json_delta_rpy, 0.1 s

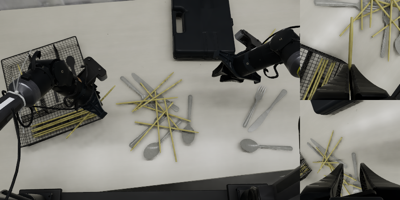R 357 -231 129, 11 48 -87, -26 -83 -49, 25. L 277 132 116, 2 -31 -95, -73 -66 19, 4. Camera -2 0 849, 37 -3 -93, -3 -100 2

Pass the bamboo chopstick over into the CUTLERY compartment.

{"right": {"position": {"x": 9.2, "y": -11.2, "z": -1.9}, "rotation": {"roll": -1.7, "pitch": 0.1, "yaw": -1.2}}, "left": {"position": {"x": -0.7, "y": 13.3, "z": -2.6}, "rotation": {"roll": 2.7, "pitch": -0.6, "yaw": -3.2}, "grip": 0.00}}
